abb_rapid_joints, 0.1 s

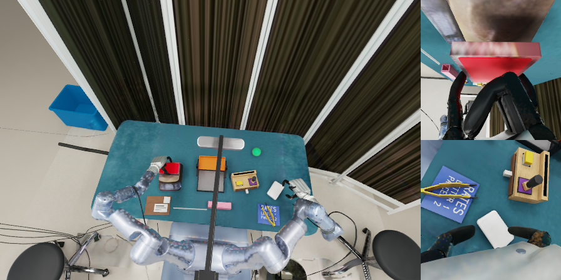R joints 49 -71 -64 -67 -59 103 43, 369 -407 171, 4 53 -85, 91 34 26, 46, tips -11 90 124, -24 128 146, -25 78 85, -39 80 71, -56 81 63. L joints -35 -67 -32 -89 19 23 42, 475 284 109, 3 -75 -67, 100 7 -4, 81, tips 39 76 136, 53 147 142, 40 78 77, 54 79 64, 69 81 54. Camera -84 1 1346, 54 3 -84, 8 -100 2
T_ROB_R: MoveAbsJ [48.7,-70.9,-64.4,-67.4,-58.8,103.4,43.3], vmax, fine, tool0;
T_ROB_R: g_MoveTo 45.8;
T_ROB_R: Set_thumb [-11.3,90.2,124.4];
T_ROB_R: Set_index [-24.2,128.1,146.1];
T_ROB_R: Set_middle [-24.5,77.9,84.7];
T_ROB_R: Set_ring [-38.9,79.7,70.7];
T_ROB_R: Set_little [-56.4,80.7,63.1];
T_ROB_L: MoveAbsJ [-35.4,-67.4,-31.5,-88.6,19.3,23.1,41.8], vmax, fine, tool0;
T_ROB_L: g_MoveTo 80.7;
T_ROB_L: Set_thumb [38.6,75.7,136.2];
T_ROB_L: Set_index [52.5,147.2,141.7];
T_ROB_L: Set_middle [39.9,78.2,77.0];
T_ROB_L: Set_ring [54.0,78.9,64.4];
T_ROB_L: Set_little [69.2,81.1,53.8];

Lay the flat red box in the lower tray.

T_ROB_R: g_MoveTo 52.1;
T_ROB_R: Set_thumb [-11.3,90.2,124.3];
T_ROB_R: Set_index [-24.2,127.7,146.1];
T_ROB_L: MoveAbsJ [-41.7,-62.6,-27.9,-97.4,11.6,30.7,43.1], vmax, fine, tool0;
T_ROB_L: g_MoveTo 55.8;
T_ROB_L: Set_thumb [38.6,75.6,136.3];
